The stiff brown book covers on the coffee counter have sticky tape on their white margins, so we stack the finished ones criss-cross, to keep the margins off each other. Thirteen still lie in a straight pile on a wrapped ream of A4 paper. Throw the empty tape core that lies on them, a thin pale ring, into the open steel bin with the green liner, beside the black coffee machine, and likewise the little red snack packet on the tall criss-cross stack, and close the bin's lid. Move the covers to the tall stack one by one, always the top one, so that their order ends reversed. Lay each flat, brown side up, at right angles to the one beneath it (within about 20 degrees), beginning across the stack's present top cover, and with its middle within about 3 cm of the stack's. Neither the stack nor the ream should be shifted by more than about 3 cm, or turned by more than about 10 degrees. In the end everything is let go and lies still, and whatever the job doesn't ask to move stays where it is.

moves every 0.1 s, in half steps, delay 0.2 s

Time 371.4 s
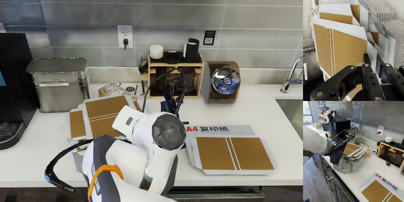C538 R486650395476571566524570433014e495573242

R496506495
R497502497
hold
R499496498
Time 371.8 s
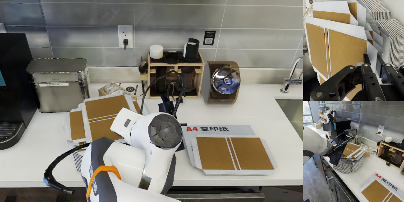C538 R486652394477573564525568431015e494572243

R499496498
R499496498
R498494501
R498494501
R500494500
R500494500
R500494500
R500494500501500502540
R500492500501500502540
R502482499501500502539
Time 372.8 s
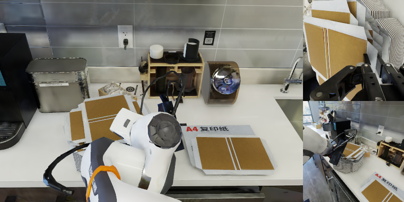C538 R486652394477574563526567431015e494572243

R507464502507502502529
R512436498507504502519
R515410493508504504510
R556410492508510504500
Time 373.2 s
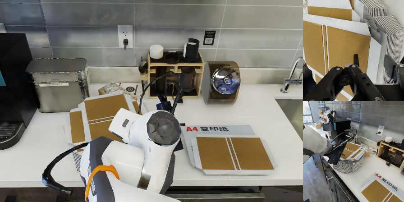C538 R485653393477576561527565430050e494572242

R596420493508514506500
R640460496509518508500e517540470
R665494501510520510500e532536492
R677524507509518508500
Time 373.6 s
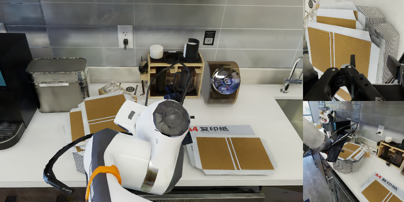C538 R493644390481576562526565429055e492575236

R682540510509518505500
R677546517511518504500
R676550521510518502500
R674554522510518500500
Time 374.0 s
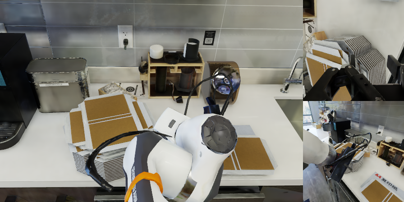C538 R518649387485575565516566427055e495579235

R674560522512518498500
R671564522510518497500
R668570521512518495500
R664572520513516497500e572578539
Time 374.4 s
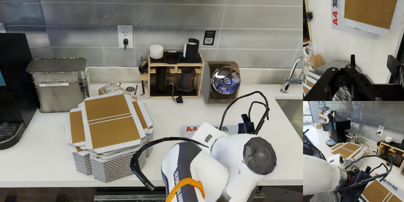C538 R542659386490575566508567426055e502583240

R663574521513516497500e573590538
R631574526513514497500
R601576534513510497500
R563568541513506497500
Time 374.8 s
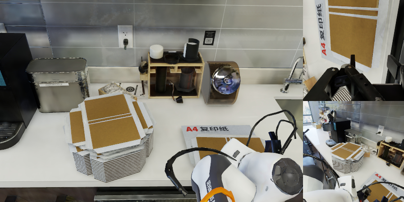C538 R564672384496575566502566425055e510590245

R541558546515504496500
R532542548513504494500
R530530548512504493500
R530514540511504494500
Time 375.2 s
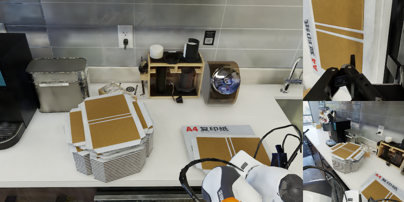C538 R570685387496574567500567426055e516599249

R531500531509504492500
R532490523509504492500
R532488517509504492500
R531488516509504492500
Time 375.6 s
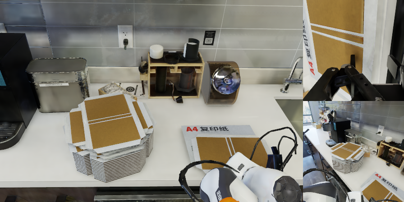C538 R570689390495573568500568426055e519602252

R528488515509504492500
R523492515508504494500
R513496513506502498500
R506498508
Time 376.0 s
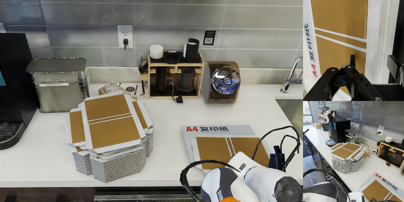C538 R572688391498572569500569428055e519602253

R504498505
hold
hold
hold
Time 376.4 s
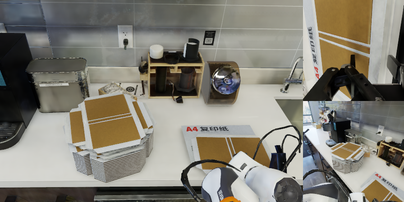C538 R574688392499571571501571429055e520603254

hold
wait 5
R496498498500500500460
R496498498500500500460
R496498498500500500460
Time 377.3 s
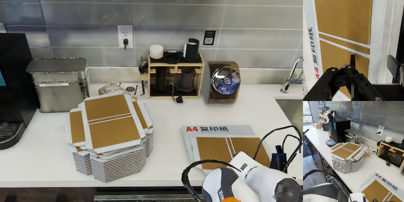C538 R574688392499571571501571429054e520604253

R496500498500500500460
R496500498500500500469
R497500497498500501478
R495508494497500500478
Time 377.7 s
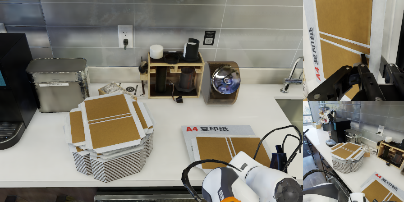C538 R574687393499570571501571430023e520603253

R496510493496500501479
R495510494
R496512493
R496510493
R496510493
R496510493
R496510493
R496510493
R496510493
R496486495
R497462497
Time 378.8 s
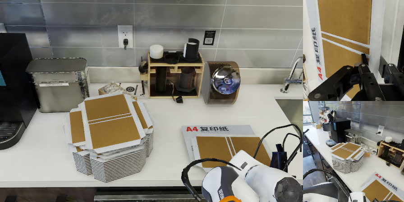C538 R574686393499570572500572430021e520603253

R496424508
R498386520
R502354543
R502334566503502500483
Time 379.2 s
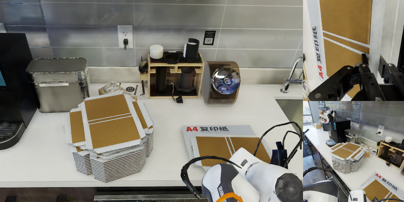C538 R573683393499571570501570429019e519600254

R494326575502500499486
R490324579499500498489
R474322563496498498492
R463318546496496498495e470444517
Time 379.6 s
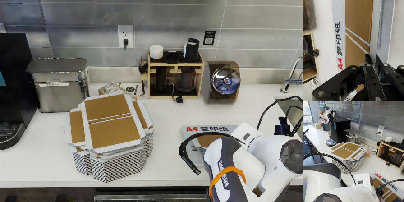C538 R571663399498572569501569428007e515591256

R456312531496496498500e467446507
R455304524496496498500
R446306519497496500500
R437310518499496498497
